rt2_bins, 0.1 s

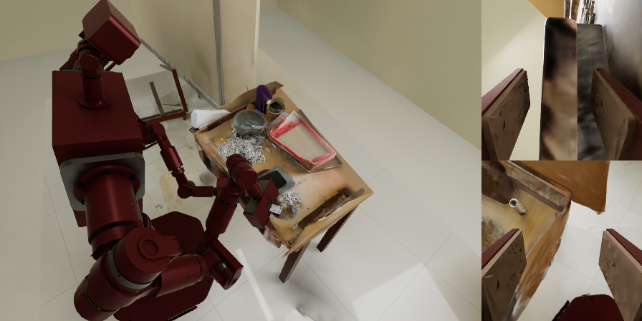R 401 -289 132, 32 -39 -86, -77 -64 0, 42. L 412 -100 37, 90 -44 1, 0 -1 -100, 34. Camera 135 -580 934, 27 57 -78, 90 -43 0

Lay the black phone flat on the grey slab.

0 128 128 128 128 128 128 110 128 128 128 128 128 128 141
